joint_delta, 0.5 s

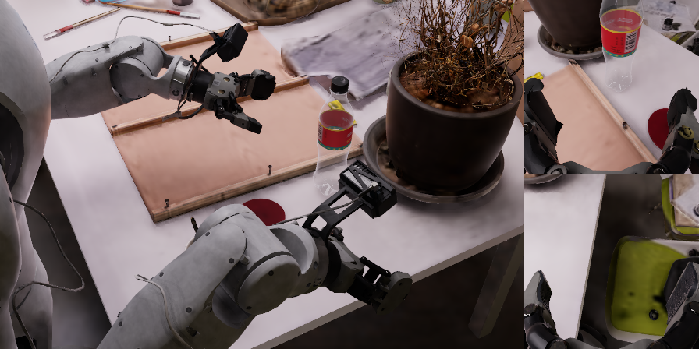R joints -89 -75 90 -127 -75 1 63, 456 -241 186, 81 12 -57, 15 -99 1, 120. L joints 83 -80 -91 -96 75 -38 -18, 507 160 160, 77 -60 -23, -61 -79 1, 111. Camera 79 -659 842, 33 66 -67, 89 -45 0

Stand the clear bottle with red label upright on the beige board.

L455506541568525505570499
